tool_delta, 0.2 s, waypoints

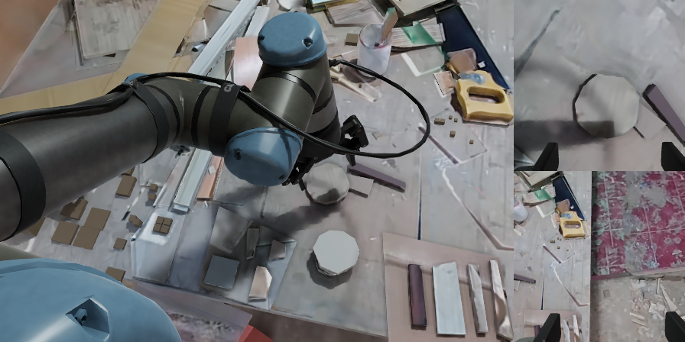R 383 337 205, 10 88 46, 97 2 -24, 88. L 28 688 375, 13 99 -1, 92 -12 37, 88. Camera 767, -11 86 49, 99 13 0

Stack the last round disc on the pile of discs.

R500500500500500500501 L519500551500500501500
